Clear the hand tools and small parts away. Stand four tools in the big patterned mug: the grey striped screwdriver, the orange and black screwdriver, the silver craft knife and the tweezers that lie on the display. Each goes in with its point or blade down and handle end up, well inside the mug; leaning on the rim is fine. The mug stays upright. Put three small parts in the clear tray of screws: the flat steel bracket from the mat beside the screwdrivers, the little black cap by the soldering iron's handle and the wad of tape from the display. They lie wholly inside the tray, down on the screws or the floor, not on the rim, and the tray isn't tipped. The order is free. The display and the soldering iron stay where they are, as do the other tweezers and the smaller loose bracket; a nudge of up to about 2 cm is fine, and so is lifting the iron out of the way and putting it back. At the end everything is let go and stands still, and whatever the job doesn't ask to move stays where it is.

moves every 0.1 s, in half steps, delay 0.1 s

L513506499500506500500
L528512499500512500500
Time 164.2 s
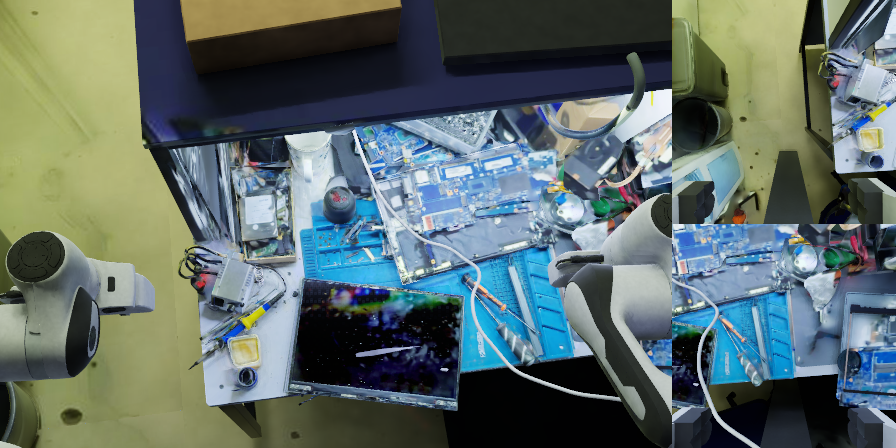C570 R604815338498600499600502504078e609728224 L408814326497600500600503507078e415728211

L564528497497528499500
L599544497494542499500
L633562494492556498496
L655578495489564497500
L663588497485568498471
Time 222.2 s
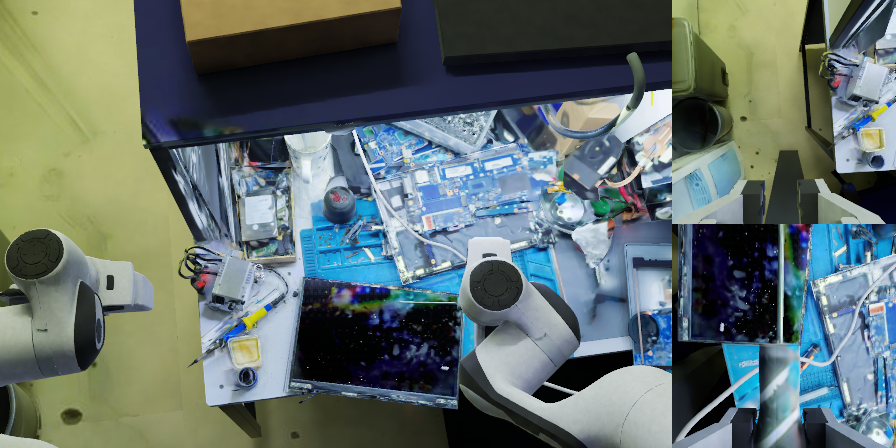C570 R558835337514597519497481598026e606722245 L407814327497600500600503507019e425728213

R337434586530402458490
R329450593532404456490
R324466603535408454490
R324476610537412453490
R327486623544418454490
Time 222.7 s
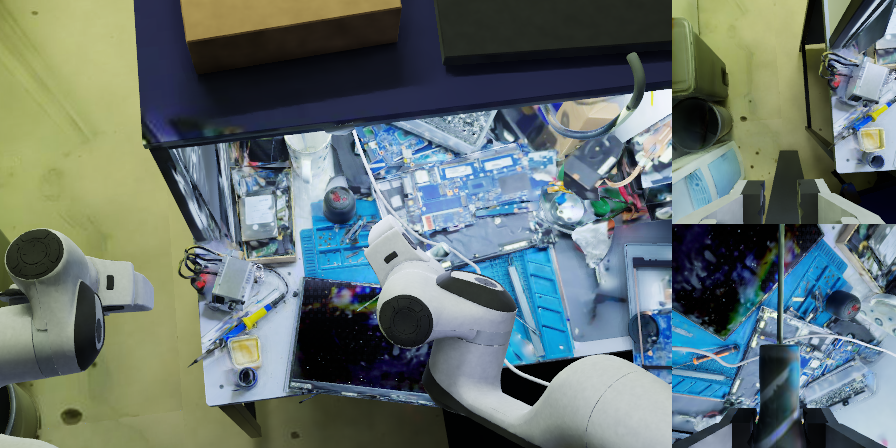C570 R531817350518581556432469567026e600722252 L407814327497600500600503507019e425728213

R330492628550422455490
R337502635554428459490
R342510637558430461490
R357520637561436466490
R369528634562440468490
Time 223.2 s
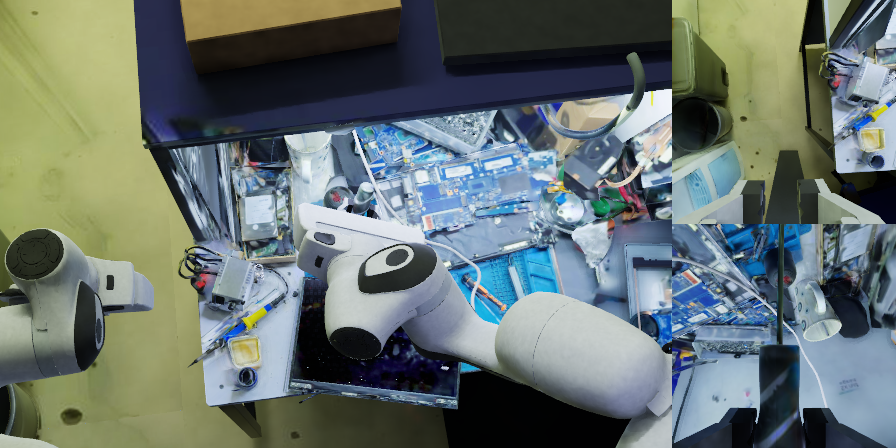C570 R506810372502546589402482511026e590725274 L407814327497600500600503507019e425728213

R391536620553452476490
R410540608543462482490
R432540580524476490490
R447538559511484495490
R459534533503492501490
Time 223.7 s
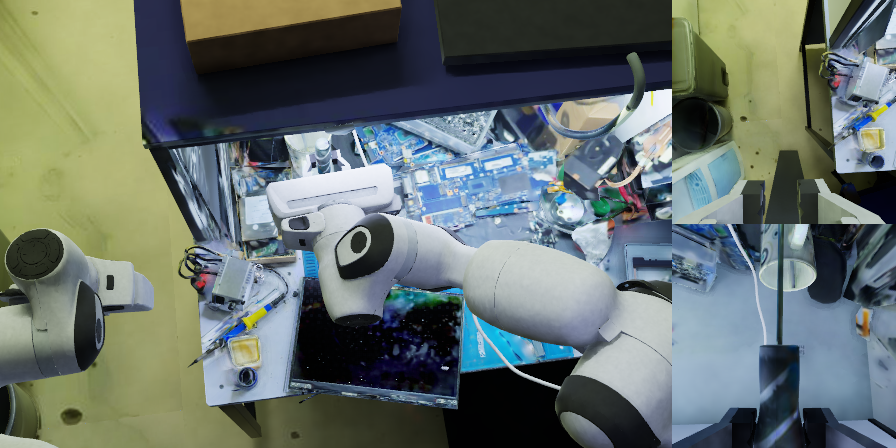C570 R493810392482515597402500481026e583733291 L407814327497600500600503507019e425728213

R467532516
R474532507
R478534502
R480536503
R483534506
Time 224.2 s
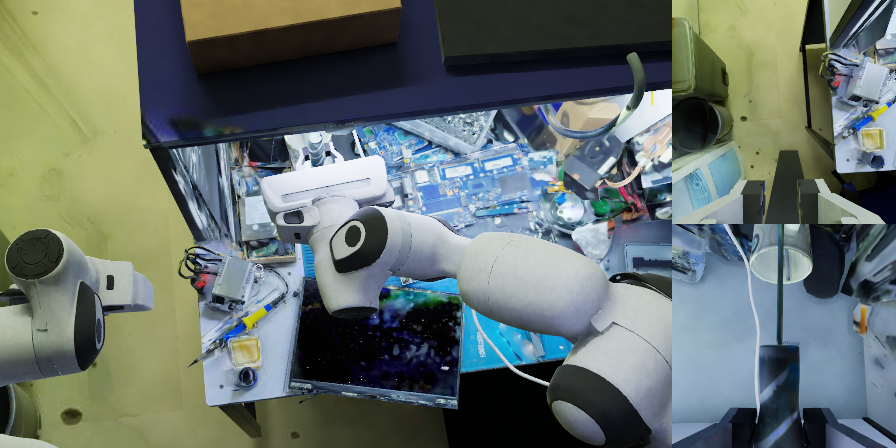C570 R490810395480513597402501479026e581735294 L407814327497600500600503507019e425728213

R488526507
R493514507
R498502504
R500494500
R502492496
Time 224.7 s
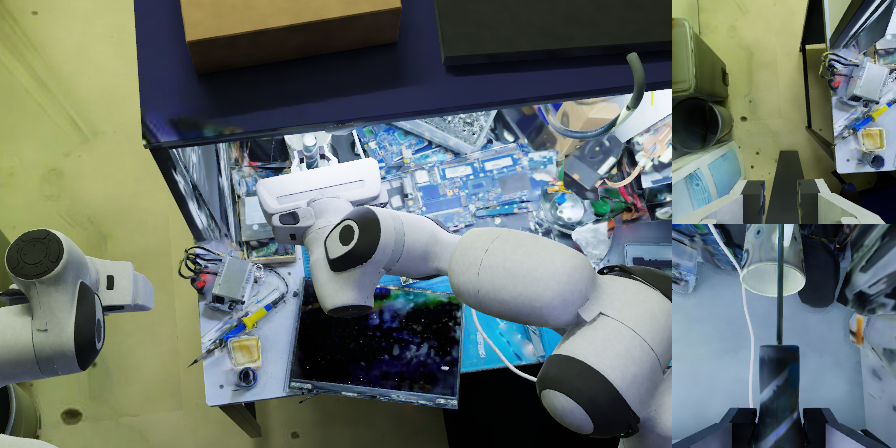C570 R488815396479515597402500479026e579738297 L407814327497600500600503507019e425728213

R504492495
R504494495
R504496495
R504496495
R504496495
R504496495
R504496495
R504498495
R504500495
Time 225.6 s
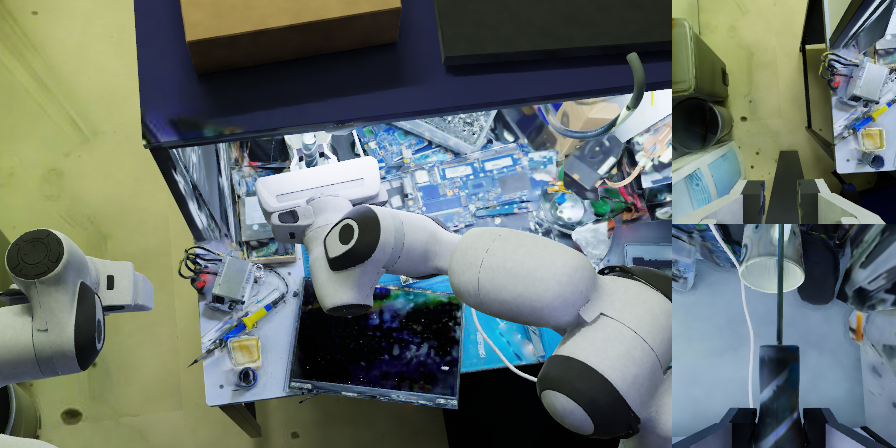C570 R488814396479514597402500479026e579738297 L407814327497600500600503507019e425728213

R504502495
R504504495
R502502496
hold
hold
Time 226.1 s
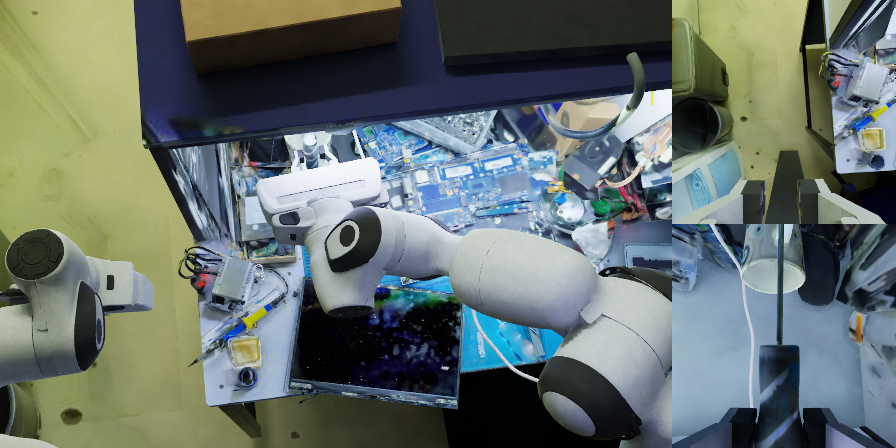C570 R488814396479514597402500478026e579737297 L407814327497600500600503507019e425728213

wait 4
R498496515504500500490
R494488532510500501490
R486478568519500504490
R477468602528500506490
R468478626529502508490
R459498639526502507490
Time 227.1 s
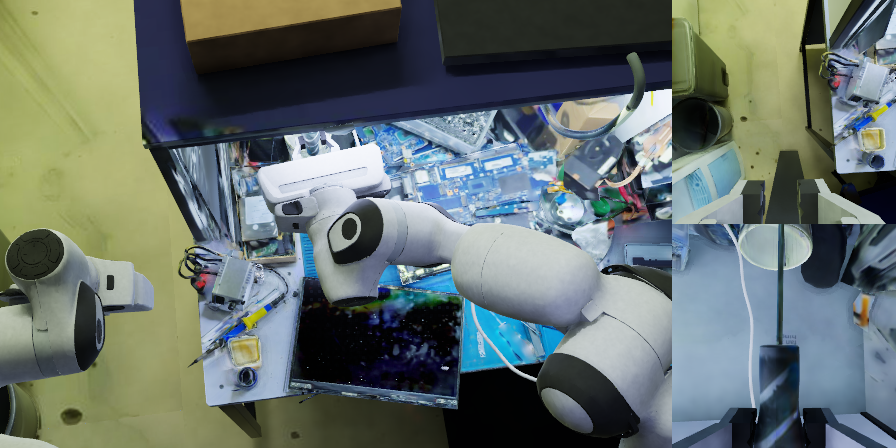C570 R489808402477505597403500477026e579739298 L407814327497600500600503507019e425728213

R458536625517504504490
R458564609509504504490
R463596577500504500490
R467614553494502499490
R475622532491502496490
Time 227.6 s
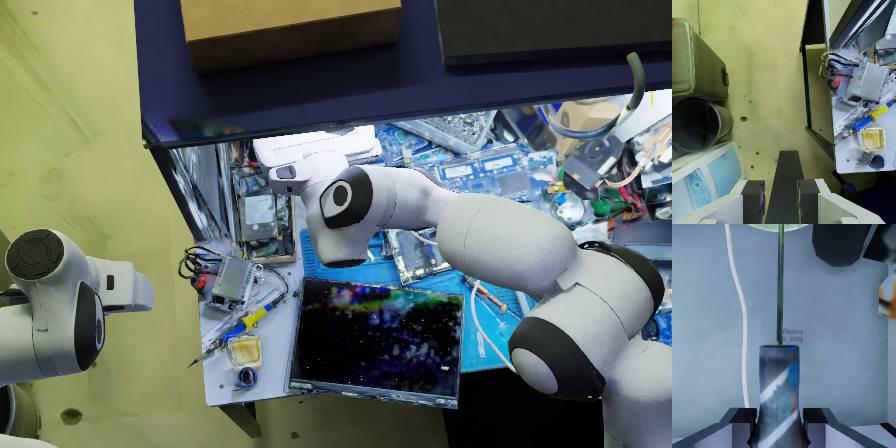C570 R486815418478500597403500478026e575750309 L407814327497600500600503507019e425728213

R479624520491500496490
R485618514489500497490
R488614510490500499490
R489594512494500499490
R487578513
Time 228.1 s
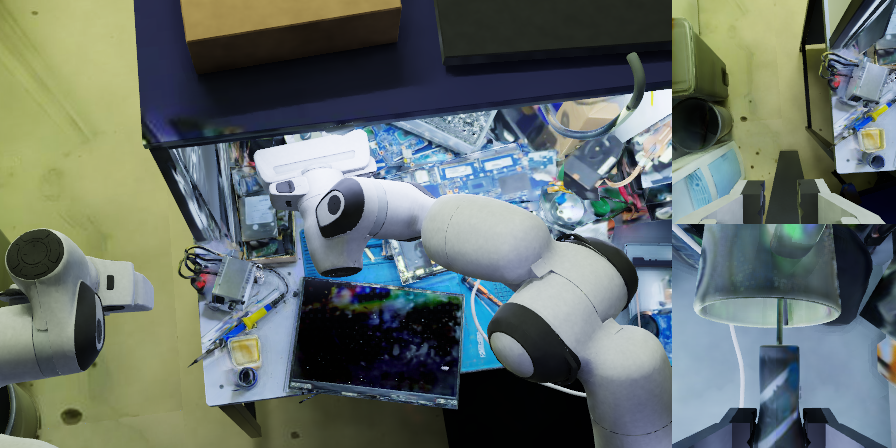C570 R485836418478509597402500478026e571759314 L407814327497600500600503507019e425728213

R486554516
R486536518
R487522520
R487514520
R488512519503502501514
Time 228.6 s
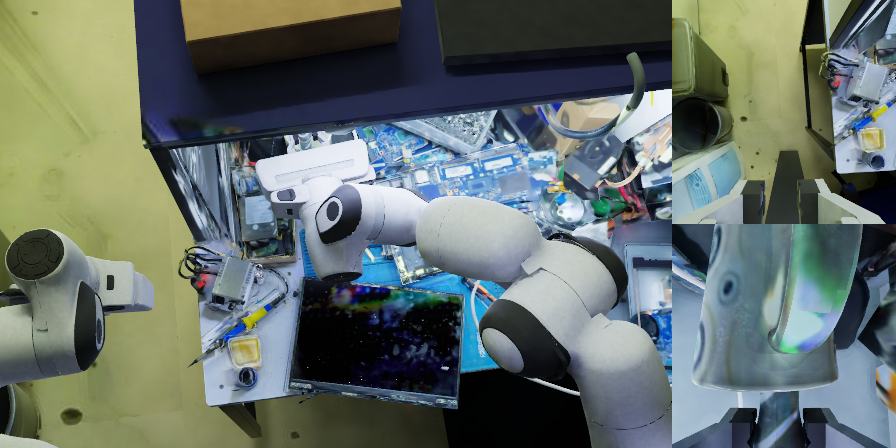C570 R485843418477511597403500477026e569763316 L407814327497600500600503507019e425728213

R487512517503502501512
R489512516503502501511
R489514516
R491516515
R493514511
